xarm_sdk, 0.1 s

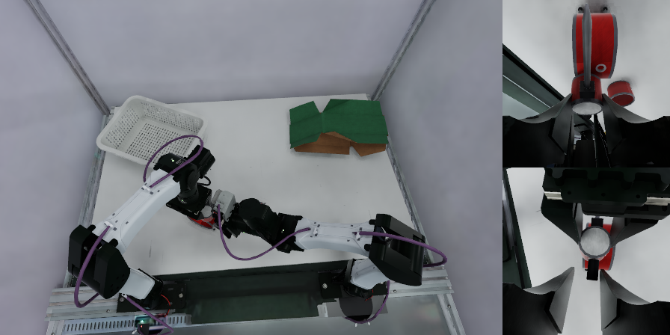R 193 96 137, 40 83 -39, 90 -43 0, 37. L 222 142 137, 4 8 -100, 91 -42 0, 42. Camera -85 13 959, 48 -3 -88, -6 -100 0
right.set_servo_cartesian([193.2, 96.1, 136.9, 179.6, -66.9, 64.8])
right.set_gripper_position(345)
left.set_servo_cartesian([222.2, 142.0, 137.2, 179.9, -4.8, 65.2])
left.set_gripper_position(385)

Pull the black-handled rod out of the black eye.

right.set_servo_cartesian([198.1, 97.2, 140.8, 179.6, -67.5, 64.4])
right.set_gripper_position(338)
left.set_servo_cartesian([222.1, 141.9, 137.3, 179.9, -4.8, 65.2])
left.set_gripper_position(0)
